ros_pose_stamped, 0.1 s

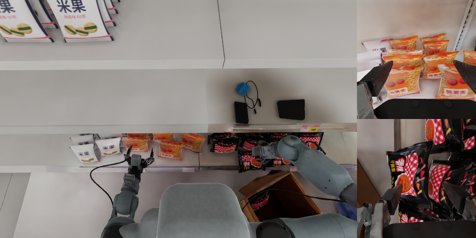R 407 -374 137, 25 15 -96, 96 8 26, 73. L 416 222 232, 95 -13 -30, -14 -99 -3, 101. Camera 22 37 1323, 45 0 -89, -1 -100 -1
right_pose: {position: {x: 0.4067, y: -0.3735, z: 0.1366}, orientation: {x: 0.664, y: 0.733, z: 0.141, w: 0.040}}
right_gripper: {position: 0.0733}
left_pose: {position: {x: 0.4155, y: 0.2220, z: 0.2317}, orientation: {x: 0.803, y: -0.066, z: 0.592, w: 0.029}}
left_gripper: {position: 0.1014}

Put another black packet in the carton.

right_pose: {position: {x: 0.4056, y: -0.3719, z: 0.1344}, orientation: {x: 0.663, y: 0.734, z: 0.140, w: 0.036}}
right_gripper: {position: 0.0744}
